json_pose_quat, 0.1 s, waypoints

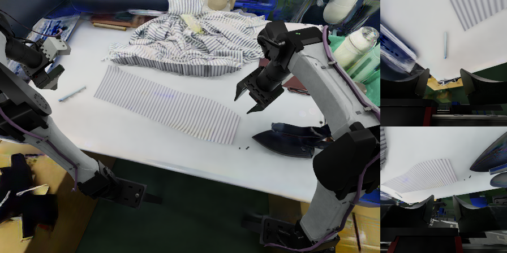R 344 -66 149, 4 20 -98, -57 -80 -18, 52. L 301 623 150, 29 1 -96, -61 -76 -20, 86. Camera 2 -3 704, 37 14 -92, 24 -97 -5
{"right": {"position": [0.344, -0.066, 0.149], "rotation": [0.100, -0.948, 0.301, 0.012], "gripper": 0.052}, "left": {"position": [0.301, 0.623, 0.150], "rotation": [0.057, -0.929, 0.339, -0.136], "gripper": 0.086}}

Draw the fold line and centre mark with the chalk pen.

{"right": {"rotation": [0.099, -0.949, 0.299, 0.019]}, "left": {"position": [0.301, 0.621, 0.156], "rotation": [0.063, -0.928, 0.340, -0.139], "gripper": 0.087}}
